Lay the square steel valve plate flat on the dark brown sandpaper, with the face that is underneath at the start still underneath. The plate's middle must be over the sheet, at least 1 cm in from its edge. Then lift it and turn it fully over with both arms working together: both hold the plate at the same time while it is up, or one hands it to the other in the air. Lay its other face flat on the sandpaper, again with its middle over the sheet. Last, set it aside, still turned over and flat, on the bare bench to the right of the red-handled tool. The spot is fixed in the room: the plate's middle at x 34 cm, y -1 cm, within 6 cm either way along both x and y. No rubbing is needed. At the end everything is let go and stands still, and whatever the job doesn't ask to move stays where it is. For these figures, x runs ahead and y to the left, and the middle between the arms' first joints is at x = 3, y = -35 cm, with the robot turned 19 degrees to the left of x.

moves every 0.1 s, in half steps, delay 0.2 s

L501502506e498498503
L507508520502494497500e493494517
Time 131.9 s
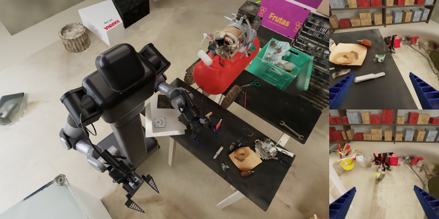C557 R491758285575527440438499421104e385749365 L569763361553531421417499444103e492752467

L515516543503490492500e485486534
L509522559504490488500e477476548
L507528575507488488500e471468560
L491530580508492486500e467458568
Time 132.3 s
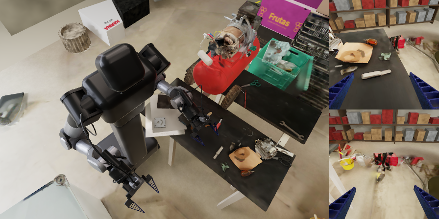C557 R491758285575527440438499421104e385749365 L572765369559528425421505439103e489749473

L475524581507498483500e463446574
L453524574508506486500e460434575
L429524567508516489500e459426572
L401524557509524492500e459416566
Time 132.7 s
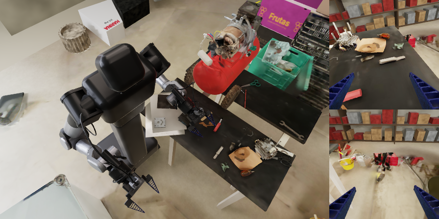C557 R491758285575527440438499421104e385749365 L568769385564524427423517438103e482739487

L379526550507530498500e462410562
L358528542507536508500e467406552
L343532541509538514500e471406543
L336526541509538519500e475408534
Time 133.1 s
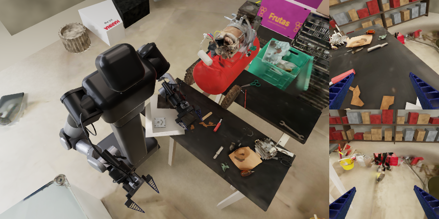C557 R491758285575527440438499421104e385749365 L548773394551524417414522454103e475724498

L338518542505536524500e481414526
L349512540505534524500e487424518
L371508537508528523500e491438513
L403504531506520519500e494452508
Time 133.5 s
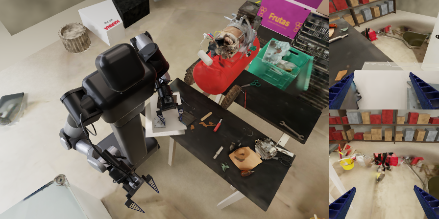C557 R491758285575527440438499421104e385749365 L511777403518534408402509484103e471705505

L443498517502512511500e498472503
L477500508501504506500e499490502
L495502504
hold
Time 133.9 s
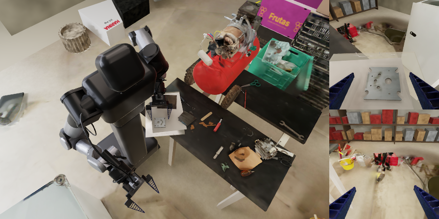C557 R491758285575527440438499421104e385749365 L498777407506537407400501494103e470698506

hold
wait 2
L498506499500500500485
L499510494500500500484
L500518490500500500491
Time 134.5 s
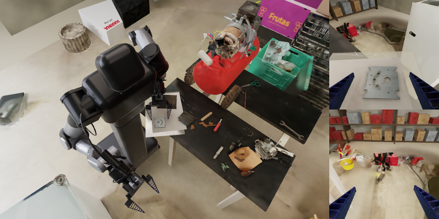C557 R491758285575527440438499421104e385749365 L497778407506537407400500494097e470698506

L502522491
L502520491
L502510494
L501508496
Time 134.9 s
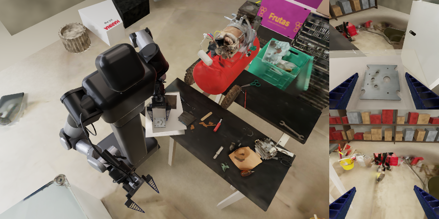C557 R491758285575527440438499421104e385749365 L498782405506538407400500494088e470701506

L501514498
L501516498
L500508497
L500506497
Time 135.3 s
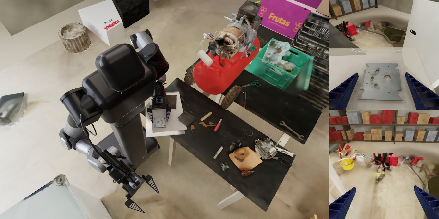C557 R491758285575527440438499421104e385749365 L498784405506538408400500493088e471703506

L501510498
L501508498500500500468
L500502497500500500468
L498500499500500500481
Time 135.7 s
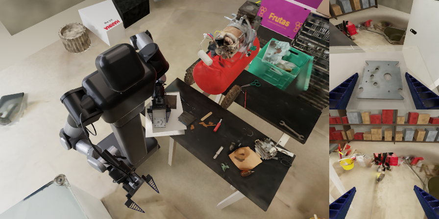C557 R491758285575527440438499421104e385749365 L498786405506538408400500494076e471705505

L500500500500500500486
L500500500500500500486
L500500500500500500486
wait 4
R501500508496496499463 L502490504
R504500515492492497463 L503480510
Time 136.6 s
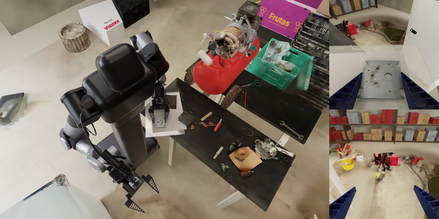C557 R491758285575527440438499421104e385749365 L498786405506538408400500493071e471705505

R505506531487486498476 L512472531498496499490
R506506542482482497494 L518470550498492499490
R505510544484480498500 L521484565501488498490
R506510539485482497500 L522492571503488500490
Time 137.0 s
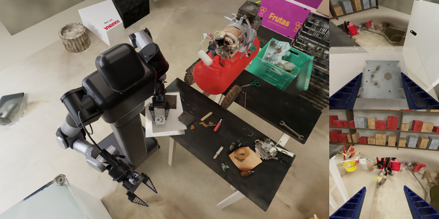C557 R492757291582518445446492416068e380746365 L499781411508537407400500491071e468699505

R506508536485484497500 L522496571503488500490
R506508536484482498500 L523498569501488498490
R506506536484482498500 L522502571500486500490
R506508536485484497500 L524502572500486500490
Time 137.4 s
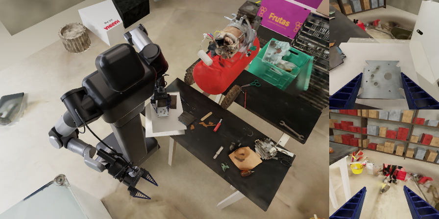C557 R494757298588511454455484412068e374742364 L503779423515537408401500483071e463694504

R502508524491490498500 L514502545503492500490
R503508527488488499500 L515506543503492500490
R506504539481480496500 L520506557500490500490
R505508534485484497500 L518508553501490498490
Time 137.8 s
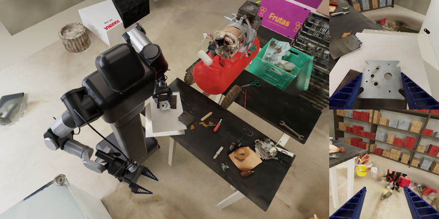C557 R495757305593503463465475410068e370739360 L507780436523537410403499475071e461692503

R507506538482482497500 L514514535501494498490
R510502550478476496500 L513520529498494499490
R510506554476474495500 L510520520
R511506555475474494500 L505516506
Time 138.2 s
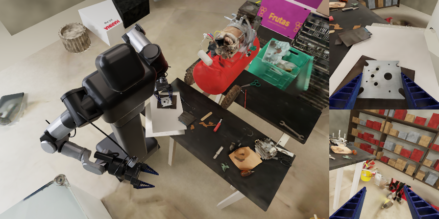C557 R496758314597496478478463410068e368737355 L509783445528538412405499470071e461694503

R511508555474474495500 L503506500500500500514
R511506553475474494500 L500500497500500500514
R510504550476476495500 L500500497500500500510
R508504543480480497500
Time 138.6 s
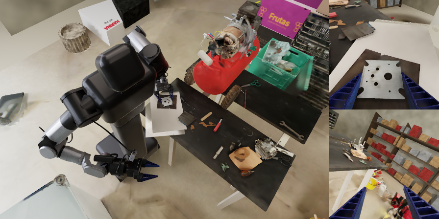C557 R499758326599489499493447416068e369735348 L510785446529538412405500469082e461697502

R505502534485484497500
R505502526488486496500
R505504524490488497500
R503502520490490497500
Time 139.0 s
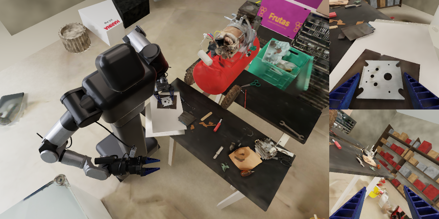C557 R500759333599487511501438422068e371735343 L510785446529538412405499469083e461697502

R503502517491492498500
R503502512493494500500
R502502514494494498500
R502500514494492498500
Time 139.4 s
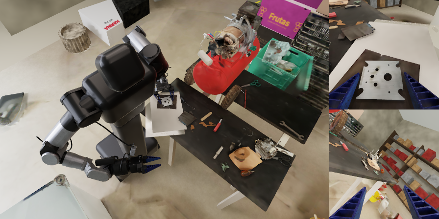C557 R501759337597487519505432426068e373735341 L510785446529538412405499469083e461697502

R503502512494494498500
R502500507
hold
hold
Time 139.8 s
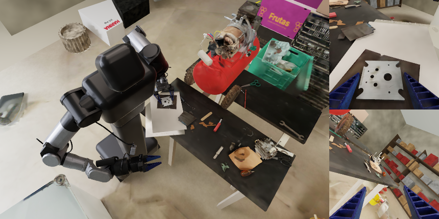C557 R501759339596486523507430429068e374735339 L510785446529538412405499469083e461697502

hold
R501500508496496499462 L500500500500504500473
R503500517491490498462 L498500499500506497473
R503502530485484497476 L500500500500504497485
R506502539479480495493 L502500501500502500487
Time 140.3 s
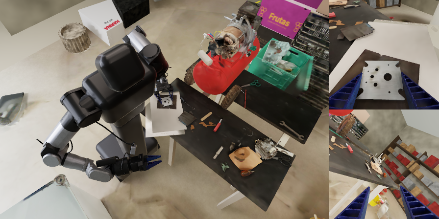C557 R501759340596486525508428431045e375735339 L510785445528538412405500470071e461697503

R507502545476476495500 L503500502500502500487
R507502548475474494500 L503500502500500500487
R508502550473472493500 L500492503
R506504552474472495500 L500482503
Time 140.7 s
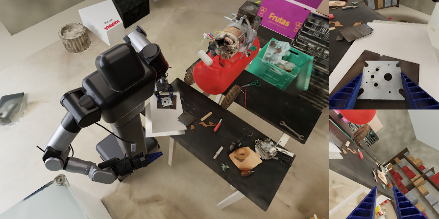C557 R502759350589488545516417447030e380735332 L510785445527537411404500471071e462696503

R508502550474472495500 L503466485497500500490
R506500552473472493500 L507456470496500502490
R507502548476474492500 L511458451492498504490
R506504542479478495500 L512464439489498505490
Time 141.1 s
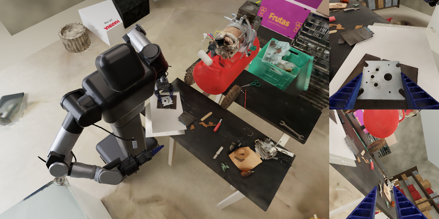C557 R504760360579494561520408466030e386734326 L510781444527537411404499471071e461694503

R506500532485484497500 L507472446489498505490
R505498531485484497500 L506476445489498505490
R504500535481480496500 L510478435488498506490
R505500534482482494500 L510476433486498505490
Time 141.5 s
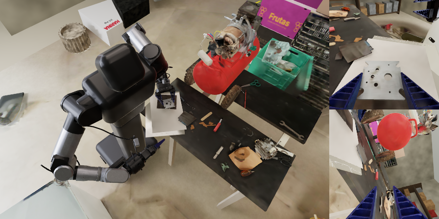C557 R505761369567502574520403484030e393732320 L513774433528533410405494468071e461692503

R506500536482482494500 L510476433486498505490
R505500541481480496500 L511476431486498505490
R505498534485482497500 L509478440488498503490
R508500540482480494500 L509480444489498505490
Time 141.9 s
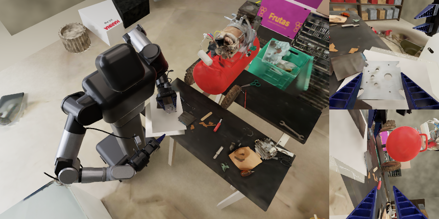C557 R506761376558510581518402499030e399731316 L515771421529527408406489467071e462695503

R508504550476474495500 L509480444489498505490
R508498533485484497500 L504484461492500501490
R509500529491492496500 L501490478
R508506533491492498500 L501494486496500502490
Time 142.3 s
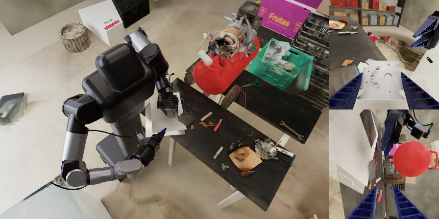C557 R507762384546520587514402515030e408728312 L517768411530522407407484466071e463699503

R508502536494490498500 L499492484
R507502528494492498500 L499494487
R507504520496496499500 L501492488
R506502512 L499492492
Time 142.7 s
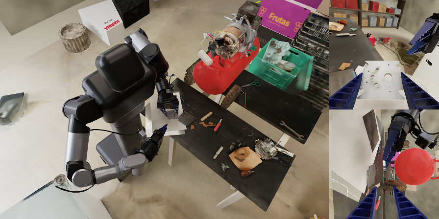C557 R508762390541524588511403521030e414727312 L518768408530521407407483466071e463701503

R503502512 L498494493
R505502511498500499500 L498496496
R506502512 L498496496
R507502515 L498496496
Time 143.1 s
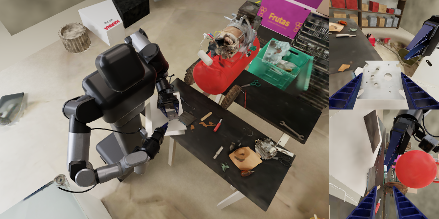C557 R510763393540525588510403523030e417728312 L518767407530521407408483466071e463701503

R505502514 L498496496
R502502507 L498496496
L498498499
hold
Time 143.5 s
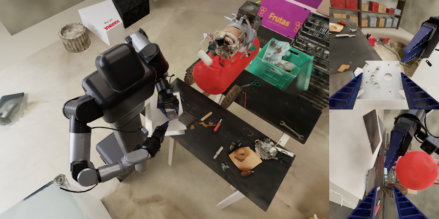C557 R511764396540526588510403524030e418728312 L518767407530520407407483466071e464701503

hold
hold
R506504512499498502493
R511506523500498500493
R513508529
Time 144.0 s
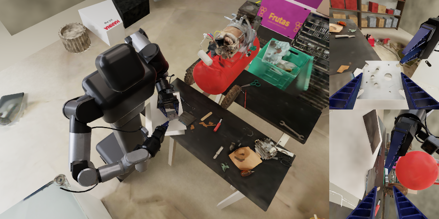C557 R511764396540526588510403524029e419729313 L518766407530520407407483467071e464701503

R513512529
R511510525
R511508518
R508506513
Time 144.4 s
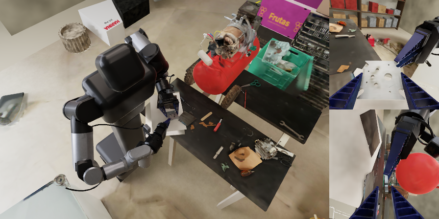C557 R514765403539525588510403524024e423731315 L518767407530520407407482467071e464701503

R506506512
R506506512
R506506512
R506506512
